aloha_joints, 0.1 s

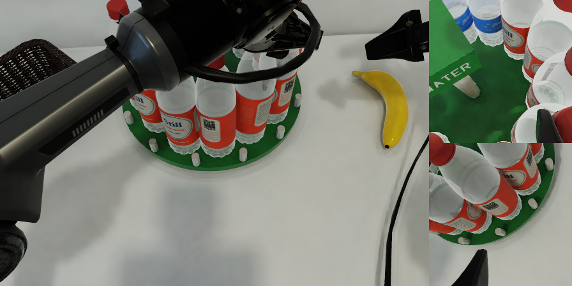R joints -13 84 -69 43 67 -46, 349 -225 251, 43 52 -73, 43 -83 -34, 100. L joints -55 109 -107 27 61 -38, 368 -46 258, 62 -18 -77, -34 -94 -5, 31. Camera -8 10 587, 54 3 -84, -1 -100 -4
[-0.967, 1.906, -1.859, 0.474, 1.062, -0.670, 0.31, -0.220, 1.462, -1.208, 0.743, 1.171, -0.799, 1.00]

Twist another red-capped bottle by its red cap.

[-0.891, 1.821, -1.805, 0.278, 0.891, -0.352, 0.20, -0.220, 1.462, -1.208, 0.743, 1.171, -0.799, 1.00]
